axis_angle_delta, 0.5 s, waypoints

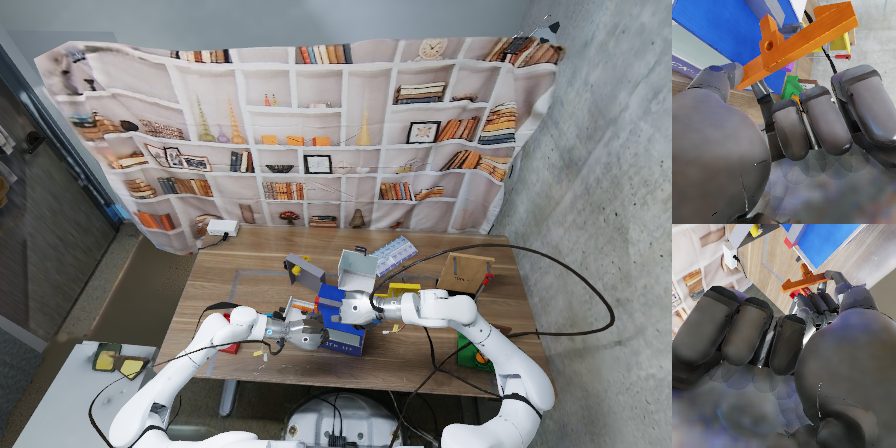R 377 5 391, 38 17 -91, -28 -92 -28, 33, tips -56 -135 238, -54 -178 238, -21 -135 138, -1 -137 134, 13 -143 127. L 412 94 246, 70 -27 -66, -13 -96 26, 7, tips -58 157 213, -58 174 213, -33 154 123, -15 157 118, 1 164 112. Camera -62 9 1343, 64 3 -77, 4 -100 -1

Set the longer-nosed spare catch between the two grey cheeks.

right position: 0.0 0.0 0.0; rotation: 0.26 0.13 -0.96 0.1; gripper: 3.2; thumb: 0.0 0.0 0.0; index: 0.0 0.0 0.0
left position: -3.3 -7.1 3.4; rotation: 0.47 -0.62 -0.62 27.7; gripper: 0.0; thumb: 0.0 0.0 0.0; index: 0.0 0.0 0.0
